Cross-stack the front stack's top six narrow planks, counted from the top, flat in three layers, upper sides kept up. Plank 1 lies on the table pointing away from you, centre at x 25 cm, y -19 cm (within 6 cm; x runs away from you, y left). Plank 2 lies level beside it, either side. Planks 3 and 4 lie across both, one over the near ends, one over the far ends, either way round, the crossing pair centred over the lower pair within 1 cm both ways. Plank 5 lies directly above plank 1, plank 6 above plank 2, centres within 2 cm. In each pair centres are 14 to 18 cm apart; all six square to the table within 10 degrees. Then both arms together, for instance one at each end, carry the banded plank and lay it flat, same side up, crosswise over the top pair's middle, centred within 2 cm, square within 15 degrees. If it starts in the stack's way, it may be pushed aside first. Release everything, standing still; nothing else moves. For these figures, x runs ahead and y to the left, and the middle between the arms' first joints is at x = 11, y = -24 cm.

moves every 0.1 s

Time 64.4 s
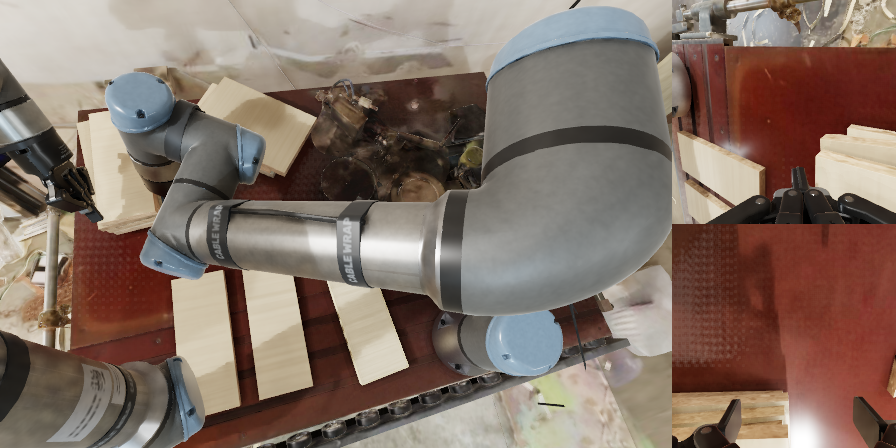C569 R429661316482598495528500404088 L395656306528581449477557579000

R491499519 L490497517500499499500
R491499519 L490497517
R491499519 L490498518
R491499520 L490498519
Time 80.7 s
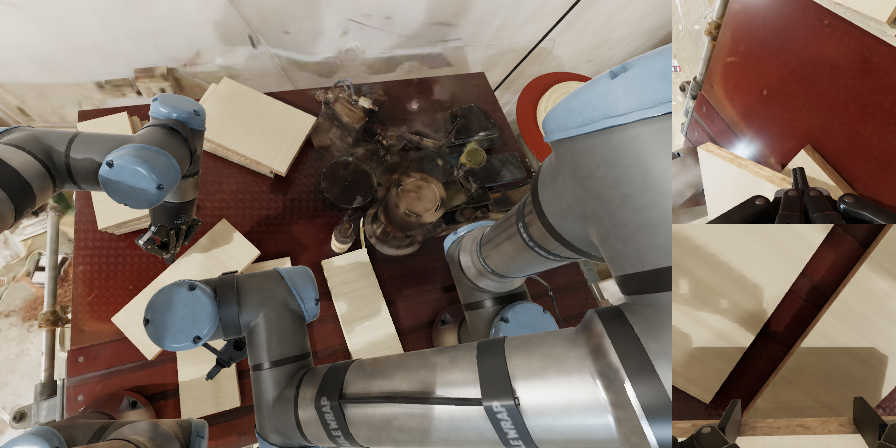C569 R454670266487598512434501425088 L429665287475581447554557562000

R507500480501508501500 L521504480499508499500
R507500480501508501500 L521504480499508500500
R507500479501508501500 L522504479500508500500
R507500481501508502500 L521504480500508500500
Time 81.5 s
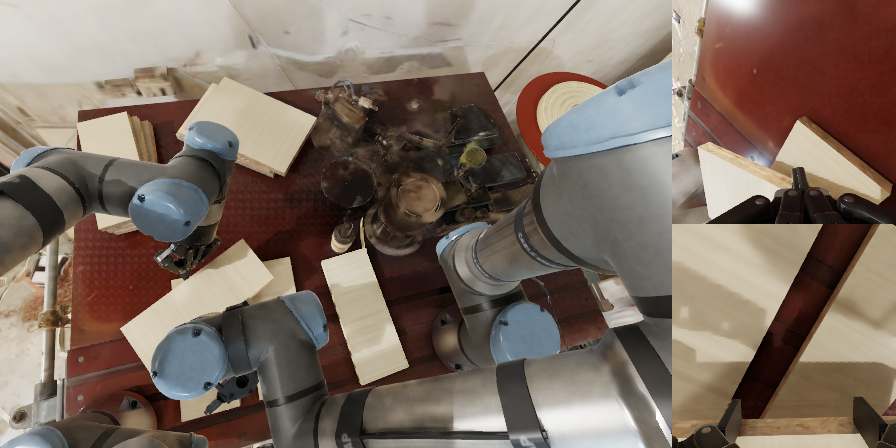C569 R458671256489598514425501434088 L437666281469581450561557555000

R507501480500509501500 L521504478499508500500
R507501481500508501500 L520504479499508500500
R507501481500508502500 L520504479499508500500
R507501481501508502500 L520504479499508499500
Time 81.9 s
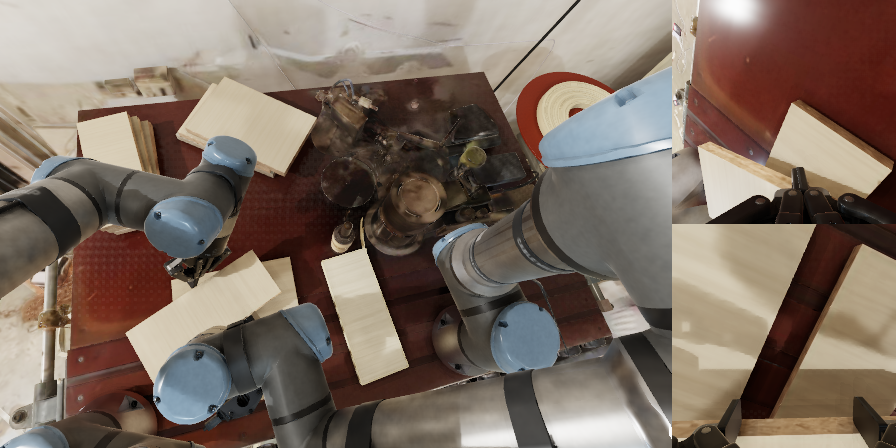C569 R461672251490598515420501440088 L441667276465581453565557550000

R507501481501508502500 L521505478499508499500
R507502481501509501500 L521505478499508499500
R507502481501509501500 L521505478499508499500
R507502483501508501500 L520504479499508499500
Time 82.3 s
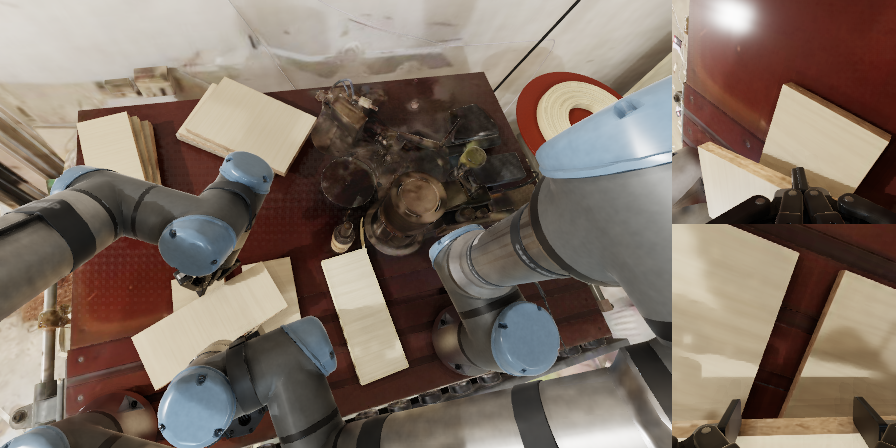C569 R463673246491598515416501445088 L445668273462581455568557545000

R507502483501508501500 L520504479499508499500
R507502483501508501500 L520504478499508500500
R507502482501508501500 L520505478499508500500
R507502482501508501500 L520505477499508500500
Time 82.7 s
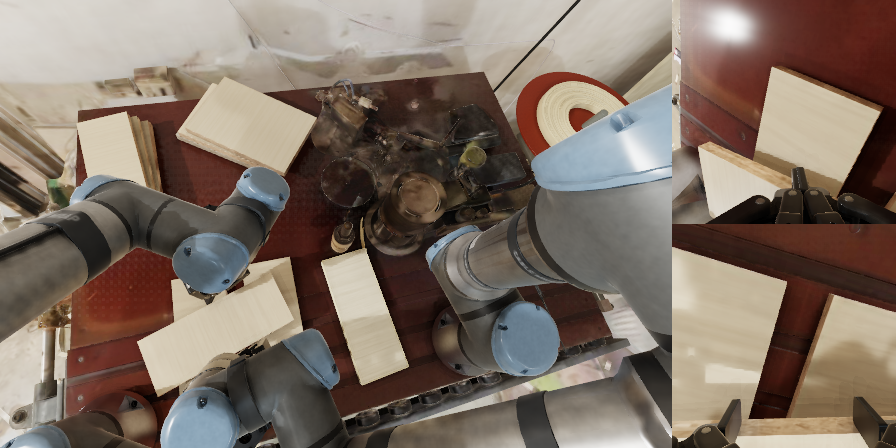C569 R465674241492598516413501450088 L449669269459581457571557541000

R507502482501508501500 L520505477499508500500
R507502483501508501500 L519505478500508499500
R507502483501508501500 L519505478499508499500
R507502483501508501500 L519505478499508499500
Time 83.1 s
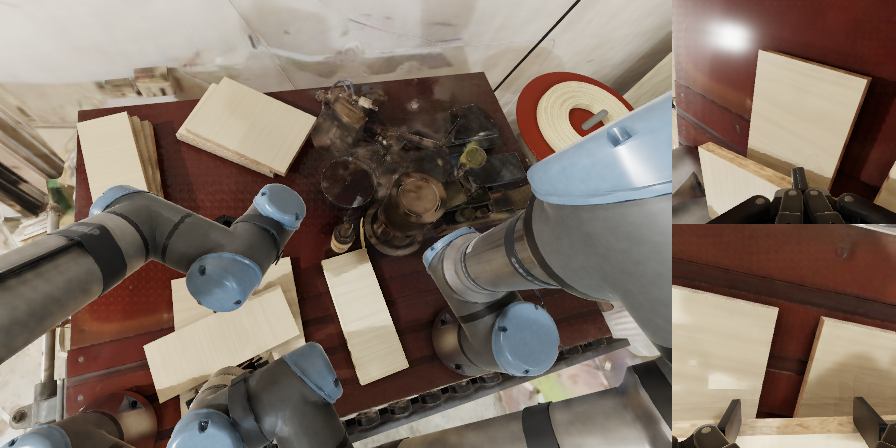C569 R467675236493598517410501456088 L453670266456581461573557536000

R508503483501508501500 L519504477499508499500
R508503483501508501500 L519505477499508500500
R508504483501508501500 L520505477499508500500
R508504484501508501500 L518505478499507500500
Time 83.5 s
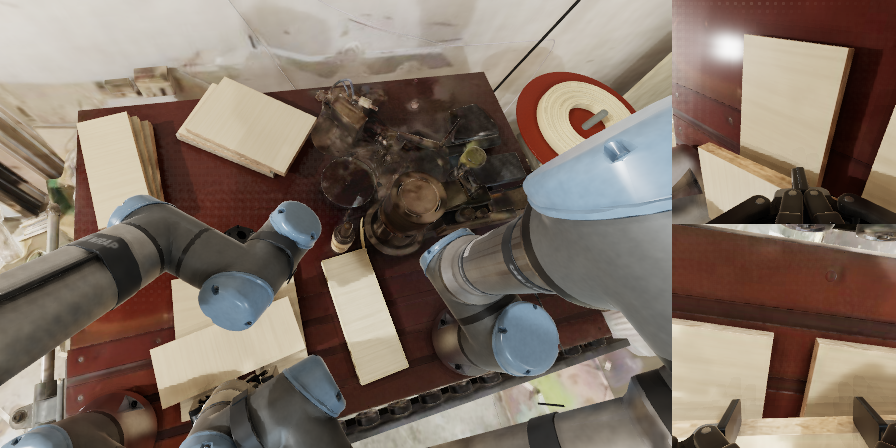C569 R469676232494598517408501462088 L457671262454581464576557531000

R508504484501508501500 L518505478499507500500
R508504484501508501500 L518505477499507500500
R508504484501508501500 L519505477499507500500
R508504484501508500500 L519505477499508500500
